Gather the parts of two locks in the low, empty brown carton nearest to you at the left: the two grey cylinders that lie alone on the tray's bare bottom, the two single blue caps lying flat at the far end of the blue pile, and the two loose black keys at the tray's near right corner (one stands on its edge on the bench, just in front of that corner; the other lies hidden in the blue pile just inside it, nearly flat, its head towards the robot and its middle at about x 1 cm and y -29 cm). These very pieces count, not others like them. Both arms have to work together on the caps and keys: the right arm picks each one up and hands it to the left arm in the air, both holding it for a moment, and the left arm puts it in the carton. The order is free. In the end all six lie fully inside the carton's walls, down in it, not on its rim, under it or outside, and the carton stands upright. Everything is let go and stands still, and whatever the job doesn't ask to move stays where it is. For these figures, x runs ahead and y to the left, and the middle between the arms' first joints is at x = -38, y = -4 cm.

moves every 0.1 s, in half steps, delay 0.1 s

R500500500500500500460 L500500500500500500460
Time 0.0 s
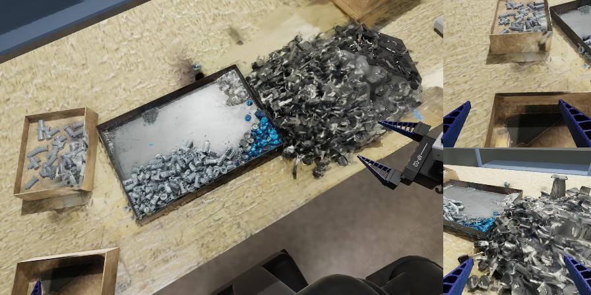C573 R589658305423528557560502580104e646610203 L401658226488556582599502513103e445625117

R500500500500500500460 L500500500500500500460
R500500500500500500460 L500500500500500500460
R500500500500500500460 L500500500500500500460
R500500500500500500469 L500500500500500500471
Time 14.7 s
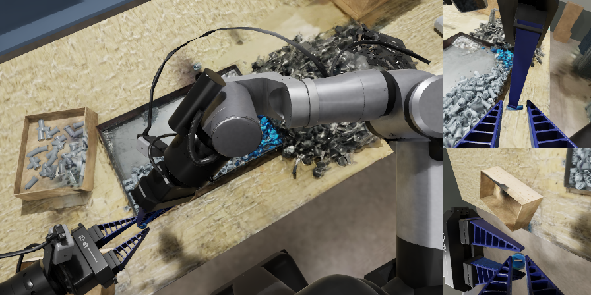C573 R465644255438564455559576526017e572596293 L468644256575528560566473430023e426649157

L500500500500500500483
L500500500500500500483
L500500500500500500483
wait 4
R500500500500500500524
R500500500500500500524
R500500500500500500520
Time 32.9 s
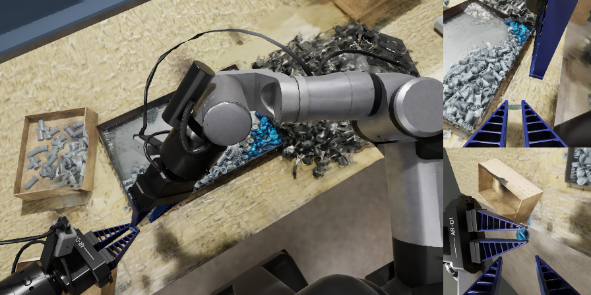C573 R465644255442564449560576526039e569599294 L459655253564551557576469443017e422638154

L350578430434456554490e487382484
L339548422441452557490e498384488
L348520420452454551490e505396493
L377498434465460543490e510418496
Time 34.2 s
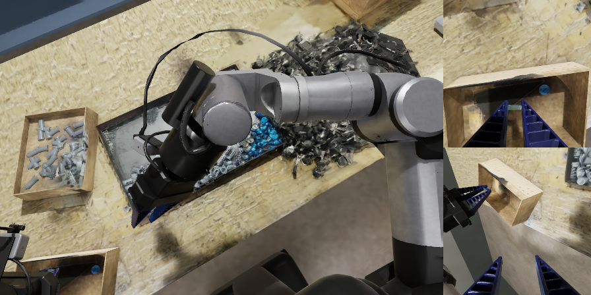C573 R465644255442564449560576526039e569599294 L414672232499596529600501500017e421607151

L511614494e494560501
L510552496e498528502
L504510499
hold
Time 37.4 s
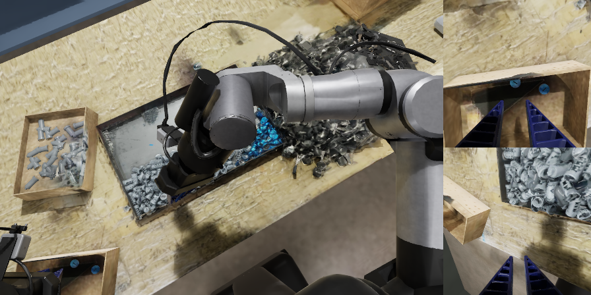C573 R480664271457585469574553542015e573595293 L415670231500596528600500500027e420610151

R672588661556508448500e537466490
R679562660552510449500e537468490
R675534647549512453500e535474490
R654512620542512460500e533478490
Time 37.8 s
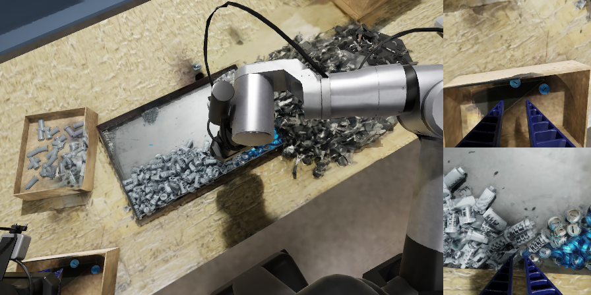C573 R515680304492599508587503548015e579589291 L415670231500596528600500500027e420610151

R620498587529508471500e525484492
R572494551517504481500e515490495
R530496521507502493500e506496497
R505498503
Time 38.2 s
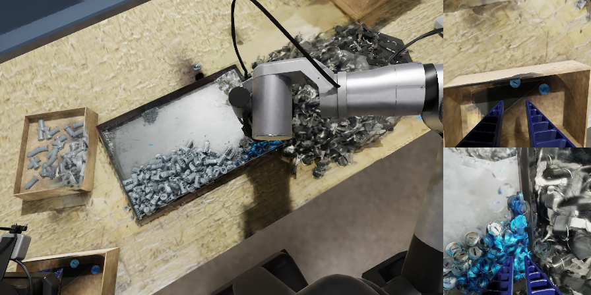C573 R535681319511596526588479542015e584587290 L415670231500596528600500500027e420610151

hold
hold
hold
R503516504e496506503
R503548506e491520510
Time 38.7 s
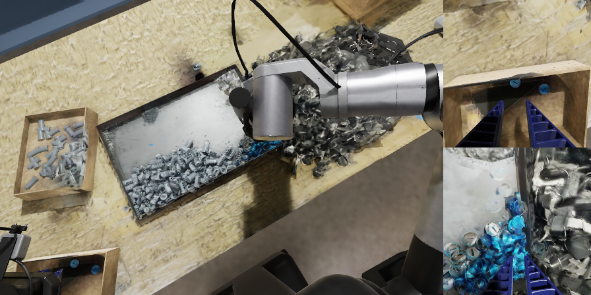C573 R536681320511596527588479542015e584587290 L415670231500596528600500500027e420610151

R507558503e490524512
R506534497e493514507
R502508500
R502504498
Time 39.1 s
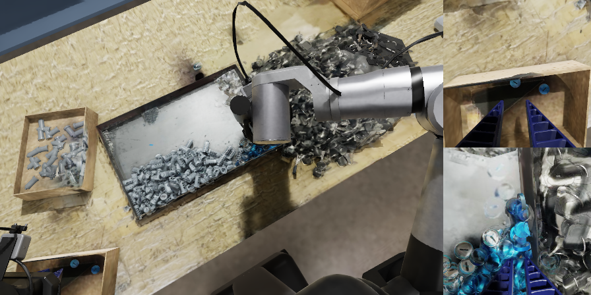C573 R536688321511596527588478542014e582589291 L415670231500596528600500500027e420610151

R502504498
R502504498
R502504498
R502504498
R502504498
R502504498
R502504498
R502504498
R502504498
R502504498
R502504498
R502504498500500498486
R502504498500500498486
R502502500500500500494
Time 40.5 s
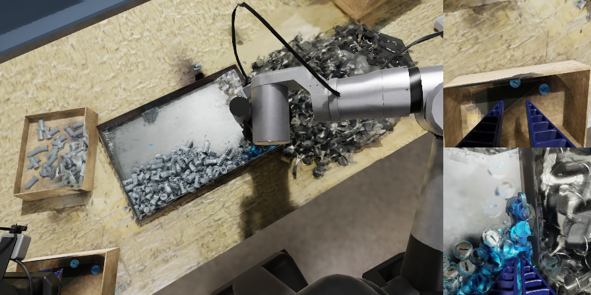C573 R536689320511596527588478542006e582589291 L415670231500596528600500500027e420610151

R502502500500500500494
R502500500500502500494
hold
hold
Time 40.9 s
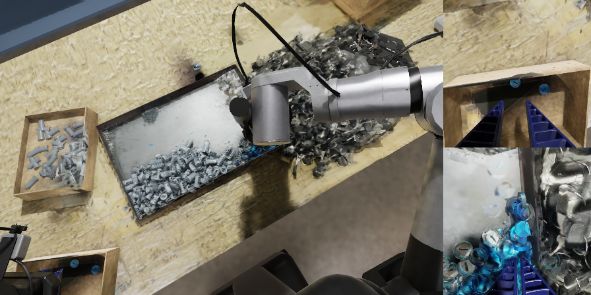C573 R536689320511596527588478542006e582589291 L415670231500596528600500500027e420610151

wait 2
R498472500e505488495
R495420497e511466484
R491402493e515458479
R490442500e508476486
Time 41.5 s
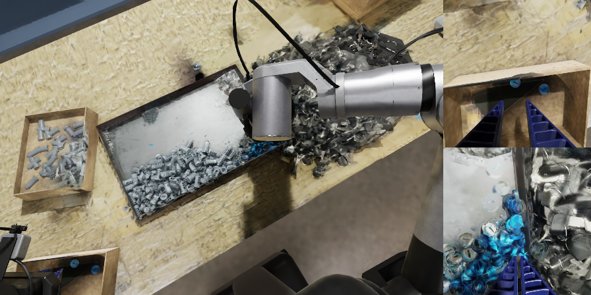C573 R536680319512596526588478541006e583586290 L415670231500596528600500500027e420610151

R495482505
R499496504
R498496502
R498496502
R498496502
R498496502
R498496502
R498496502
R498496502
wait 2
R483494495499502506495e500496498
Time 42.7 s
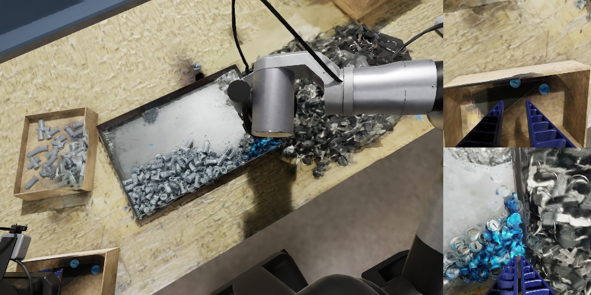C573 R535675319511596527588478541006e584583288 L415670231500596528600500500027e420610151

R440480480499510520495e490482490
R385460459499520539495e480466479
R348438441497526551495e475452470
R333418427492532558495e473446460
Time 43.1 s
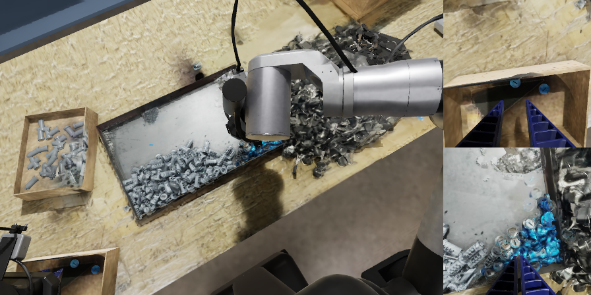C573 R519669313495597525595497531006e581579285 L415670231500596528600500500027e420610151

R336406418487532557495e474444454
R357406421486530551495e478450455
R389418434487524541495e485460460
R436448458490514526495e491474473
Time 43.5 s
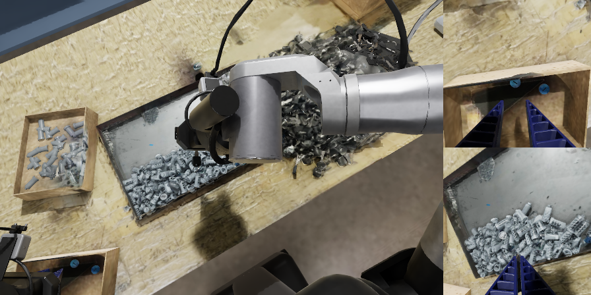C573 R487650297463590521593537507006e576569277 L415670231500596528600500500027e420610151

R477482486496506511495e498490488
R498500498
hold
hold
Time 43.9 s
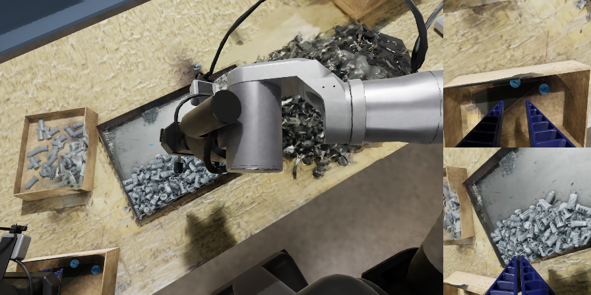C573 R481646293456588520590544503006e576566274 L415670231500596528600500500027e420611151

hold
L513500518505498495500e497508505
L551500562521496478500e492532515
L601488619537494457500e487562531
L648464655547496441500e487582555
L683430668549500431500e489588577
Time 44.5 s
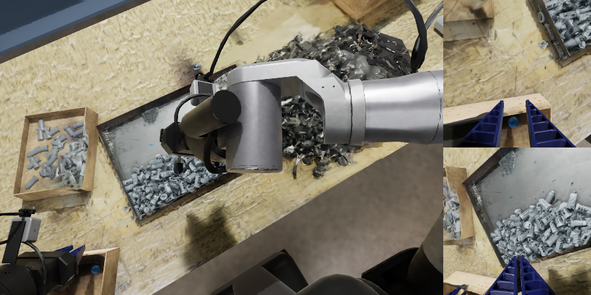C573 R481646293456588519590544502006e576566274 L430669248519587545598478502027e419619156

L703402654542506428500e496580594
L695390623533512433500e505562601
L664400582523514445500e509542588
L605434543511510468500e508522558
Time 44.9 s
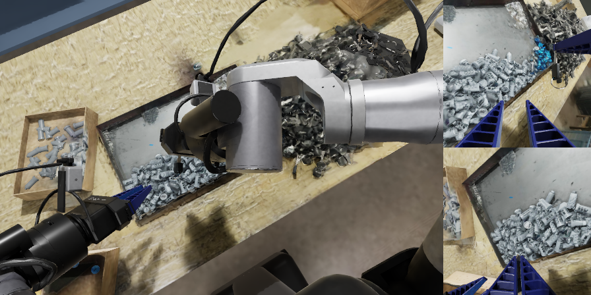C573 R481646293456588519590544502006e576566274 L469650276557552563575436486027e418633173

L541472515504504487500e504506526
L509494505
hold
hold
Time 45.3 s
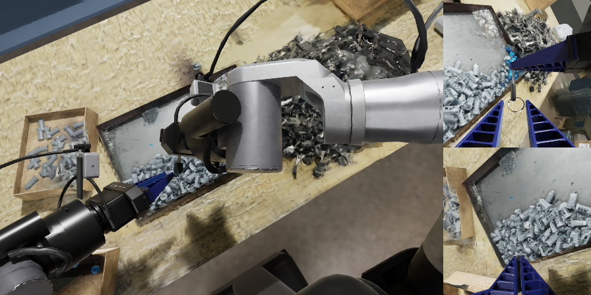C573 R481646293456588519590544502006e576566274 L478644280564544563568429481027e419636180

hold
L508508513e502504512
L528522532e508514533
L537522536e511516541
L523512518e506506523
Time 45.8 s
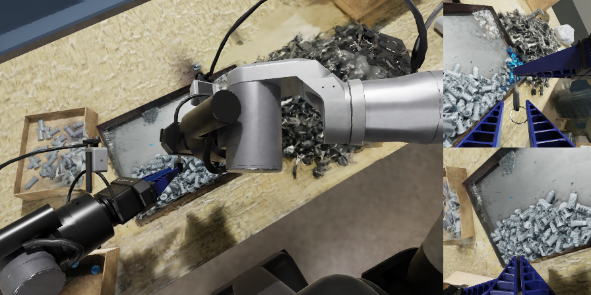C573 R481646293456588519590544502006e576566274 L481647284563544563568429482027e420637182

L505500505
hold
hold
hold
L500498500500500500472
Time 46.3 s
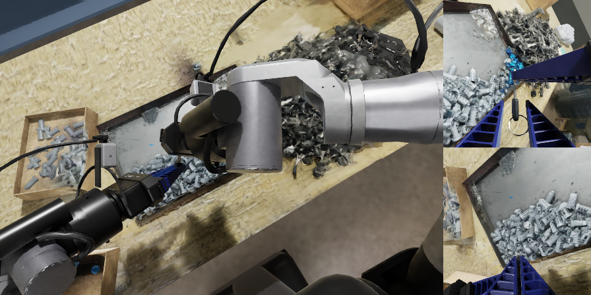C573 R481646293456588519590544502006e576566274 L483648285564544563568429482027e421638185

L500498500500500500472
L500498500500500500486
hold
hold
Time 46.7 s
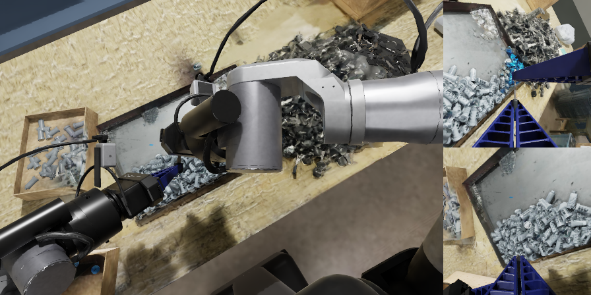C573 R481646293456588519590544502006e576566274 L483648285563544563568429482004e421638185

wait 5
R500500500500498498531
R500500500500498498531
R500500500500500500522
L500504500
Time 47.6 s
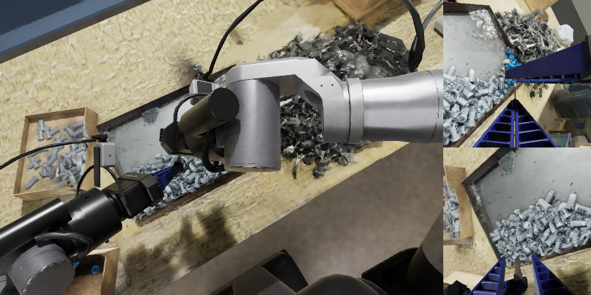C573 R482646293457588519590543503033e575566275 L483647285564544563568429481004e421638185

L500504500
hold
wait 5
L489504498498498502496e499500494
L462516490497494507496e497502480
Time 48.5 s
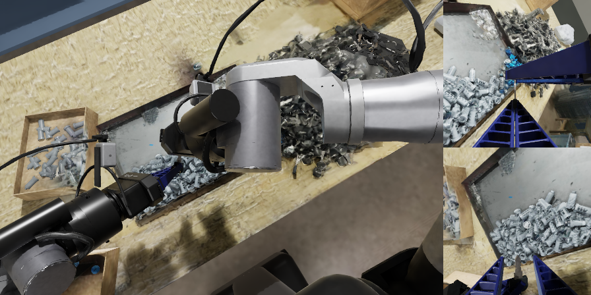C573 R482646293457588519590544503035e575566275 L483647286563544563568429482004e420638184

L425530476494486513496e495504458
L390544462489478518496e495504438
L367552444484474523496e497502423
L347558423481470530496e500496415
